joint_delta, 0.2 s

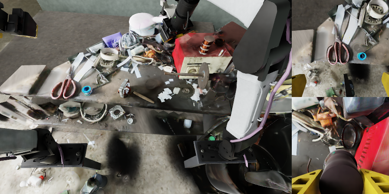R joints 22 118 115 -67 0 -2, 436 -133 178, 31 12 -94, 41 -91 2, 43. L joints 12 77 96 -84 7 12, 272 346 307, 45 -3 -89, -3 -100 2, 94. Camera -86 -7 547, 52 -2 -85, -2 -100 1

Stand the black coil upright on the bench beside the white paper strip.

R550468421558506530457
